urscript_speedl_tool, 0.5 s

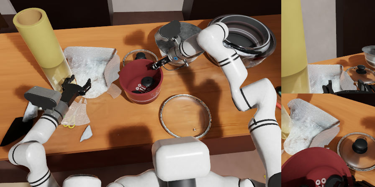R 54 661 579, -48 81 33, 68 10 72, 12. L -232 633 483, 23 25 94, 97 4 -25, 62. Camera 816, 0 83 55, 100 0 0

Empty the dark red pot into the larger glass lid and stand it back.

speedl(in_tool([0.000, 0.001, -0.001, 0.00, 0.00, 0.00]), a=5) # right
rq_move(255) # right
speedl(in_tool([0.000, 0.000, 0.000, 0.00, 0.00, 0.00]), a=5) # left
rq_move(0) # left
